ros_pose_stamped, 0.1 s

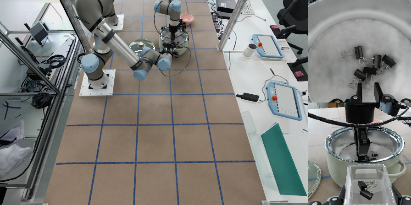R 549 -188 148, 20 87 -46, 97 -22 0, 64. L 581 -2 76, 0 0 -100, -5 -100 0, 22. Camera 429 -1113 1015, 0 48 -88, 100 0 0
right_pose: {position: {x: 0.5493, y: -0.1881, z: 0.1484}, orientation: {x: -0.668, y: -0.532, z: -0.407, w: 0.323}}
right_gripper: {position: 0.0640}
left_pose: {position: {x: 0.5813, y: -0.0016, z: 0.0763}, orientation: {x: 1.000, y: -0.025, z: 0.002, w: 0.002}}
left_gripper: {position: 0.0222}

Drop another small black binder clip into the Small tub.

right_pose: {position: {x: 0.5495, y: -0.1880, z: 0.1486}, orientation: {x: -0.668, y: -0.532, z: -0.407, w: 0.323}}
right_gripper: {position: 0.0242}
left_pose: {position: {x: 0.5813, y: -0.0017, z: 0.0736}, orientation: {x: 1.000, y: -0.025, z: -0.002, w: -0.002}}
left_gripper: {position: 0.0000}
